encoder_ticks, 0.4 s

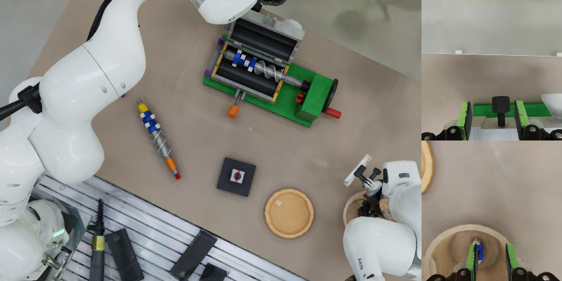R joints 35 -16 -26 -143 -3 132 -63, 444 -329 97, 5 11 -99, 97 -25 2, 32. L joints -12 43 -19 -54 19 106 -31, 749 126 177, 21 1 -98, 6 -100 0, 50. Camera 275 16 1325, 10 5 -99, 44 -90 0
2447,1864,1752,415,2010,3555,1334,32,1915,2540,1836,1433,2262,3252,1692,50

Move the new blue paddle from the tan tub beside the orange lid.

2414,1832,1776,390,1953,3520,1403,32,1915,2540,1836,1433,2262,3252,1692,50
